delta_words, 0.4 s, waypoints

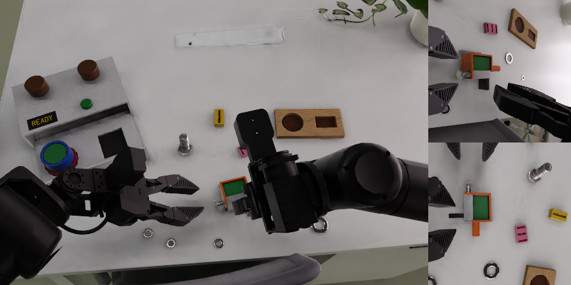R 78 673 225, -8 97 24, 96 1 28, 34. L -41 690 237, 74 64 19, 25 0 -97, 37. Camera 767, 0 88 47, 100 0 0

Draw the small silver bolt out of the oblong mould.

R left 10 down 1 near 1 tipnear 1 cw 1 tipright 1 close 1 L right 0 close 1
